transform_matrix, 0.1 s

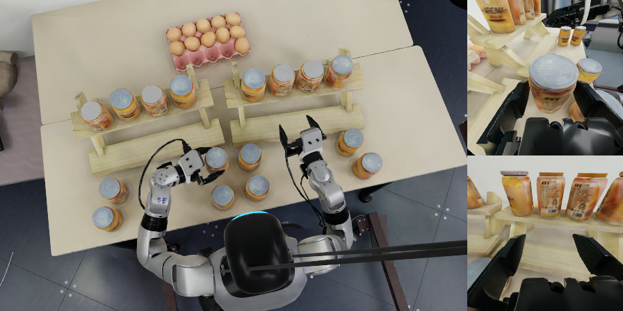R 345 -177 150, 96 18 -20, 18 -98 -1, 74. L 288 48 116, 26 -90 -35, -96 -28 1, 64. Camera 12 48 1270, 24 -4 -97, -17 -99 0
right matrix: 0.195 0.184 0.963 0.345 0.031 -0.983 0.181 -0.177 0.980 -0.006 -0.198 0.150; gripper: 0.074
left matrix: 0.101 -0.961 0.258 0.288 -0.334 -0.277 -0.901 0.048 0.937 0.005 -0.349 0.116; gripper: 0.064

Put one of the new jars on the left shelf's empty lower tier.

right matrix: 0.196 0.184 0.963 0.345 0.030 -0.983 0.182 -0.177 0.980 -0.006 -0.198 0.150
left matrix: 0.108 -0.955 0.276 0.300 -0.333 -0.296 -0.895 0.055 0.937 0.005 -0.350 0.116; gripper: 0.022
